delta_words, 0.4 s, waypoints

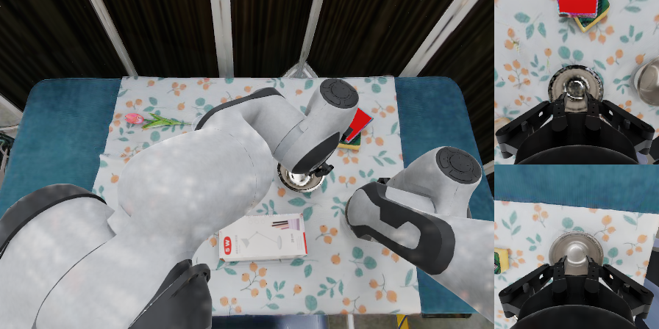R 333 770 178, 0 100 -1, 0 -1 -100, 40. L 158 768 306, -1 100 -1, 72 0 -70, 38. Camera 843, 1 93 37, 100 -1 0

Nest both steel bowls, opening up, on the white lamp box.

R left 2 down 32 away 1 ccw 1 open 1 L right 1 down 34 away 1 tipaway 1 tipright 1 open 1
